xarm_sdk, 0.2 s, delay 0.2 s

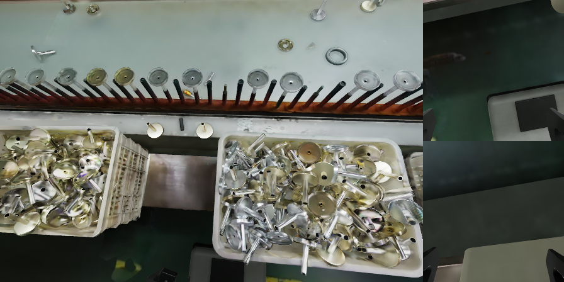R 289 -344 -65, 35 -1 -94, 16 99 5, 89. L 308 192 -22, 46 -8 -88, -18 -98 0, 89. Base. Camera 566 53 651, 29 9 -95, 10 -99 -7
right.set_servo_cartesian([289.0, -344.0, -65.3, 176.8, 20.2, 169.9])
right.set_gripper_position(844)
left.set_servo_cartesian([308.1, 192.4, -21.6, 179.9, -28.0, -10.1])
left.set_gripper_position(841)
base.move(0.0, 0.0, 0.0)

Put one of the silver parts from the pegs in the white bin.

right.set_servo_cartesian([286.0, -343.5, -55.7, 177.3, 19.7, 171.4])
left.set_servo_cartesian([307.8, 192.6, -12.1, 179.9, -28.0, -10.2])
